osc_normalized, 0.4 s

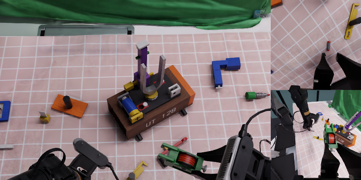R 206 -104 213, 30 75 -59, 94 -33 6, 32. L 195 138 42, 14 -10 -99, -58 -82 0, 35. Camera -1 14 861, 49 1 -87, 3 -100 0

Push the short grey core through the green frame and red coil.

[0.000, 0.000, 0.000, 0.000, 0.000, 0.000, 1.00, 0.011, -0.006, -0.062, 0.000, -0.003, 0.000, 0.28]
